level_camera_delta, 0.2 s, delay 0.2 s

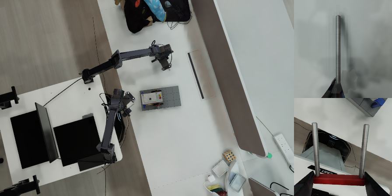R -157 1286 60, 13 99 -1, 67 -9 -74, 67. L 128 1437 421, 34 94 2, -87 32 -37, 6. Camera 1469, 0 100 9, 100 0 0

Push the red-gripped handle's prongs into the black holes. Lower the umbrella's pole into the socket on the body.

R535541542514567496459 L500500500500500500494
